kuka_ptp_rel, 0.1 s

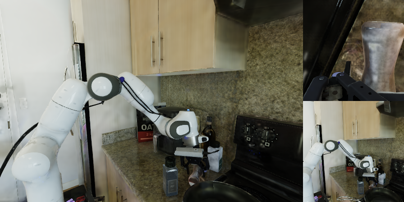R joints -12 30 -8 -105 -7 141 -36, 625 -248 37, 4 -17 -98, -34 92 -17, 81. Camera 25 -647 530, 61 78 -14, 79 -62 -2

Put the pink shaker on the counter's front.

PTP_REL {A1 -0.20, A2 0.03, A3 0.21, A4 0.02, A5 -0.14, A6 0.02, A7 0.10}
GRIP(80.5)
